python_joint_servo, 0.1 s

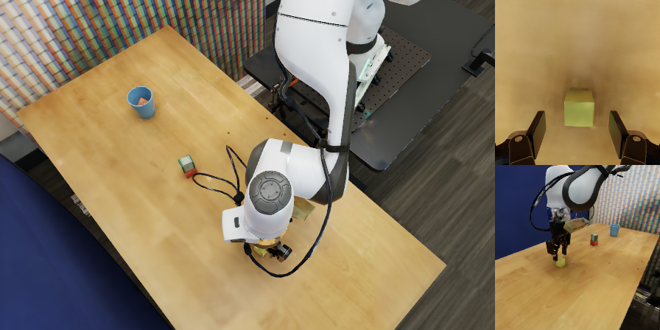R joints 8 40 16 -104 -16 143 24, 597 248 51, 0 1 -100, 14 -99 -1, 64. Camera 763 373 892, -30 -34 -89, -74 67 0
arm.servo_j([0.131, 0.700, 0.274, -1.816, -0.272, 2.501, 0.412])
arm.gripper.move(0.064)

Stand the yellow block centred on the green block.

arm.servo_j([0.145, 0.699, 0.262, -1.814, -0.281, 2.491, 0.424])
arm.gripper.move(0.063)
